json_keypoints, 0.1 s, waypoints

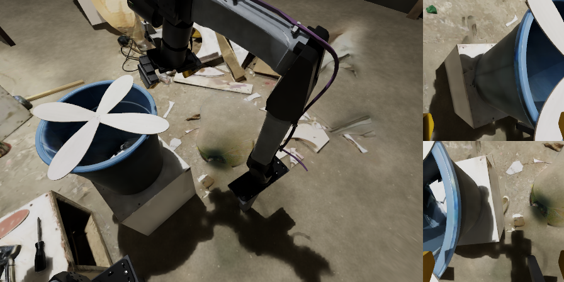R 303 -152 343, 36 13 -93, 2 -99 -13, 92. L 278 290 341, 54 -43 -72, -3 -87 50, 93. Camera -124 1 697, 45 -31 -84, -57 -82 -1
{"right": {"points": [259.8, -166.7, 454.2, 301.5, -96.0, 350.3, 303.8, -207.4, 336.1]}, "left": {"points": [213.1, 342.1, 427.5, 276.2, 241.1, 369.2, 279.6, 338.6, 312.9]}}

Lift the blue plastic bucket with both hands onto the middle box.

{"right": {"points": [255.6, -167.7, 457.4, 298.7, -95.4, 354.9, 301.0, -207.3, 339.2]}, "left": {"points": [213.1, 342.5, 428.4, 276.9, 243.3, 367.8, 278.5, 341.8, 313.1]}}
